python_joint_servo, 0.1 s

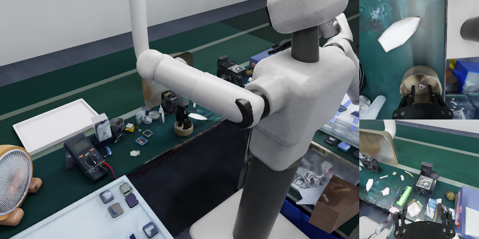R joints -20 40 54 -119 10 58 72, 359 -435 278, 76 30 -58, 37 -93 0, 70. L joints -99 21 129 -86 -52 44 -40, 412 100 30, 0 0 -100, -100 8 0, 30. Camera -321 717 847, 60 -49 -63, -63 -77 0
right.servo_j([-0.356, 0.701, 0.940, -2.081, 0.181, 1.018, 1.250])
right.gripper.move(0.070)
left.servo_j([-1.721, 0.359, 2.246, -1.508, -0.914, 0.760, -0.697])
left.gripper.move(0.030)

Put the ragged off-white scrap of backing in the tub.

left.servo_j([-1.767, 0.371, 2.247, -1.536, -0.908, 0.759, -0.732])
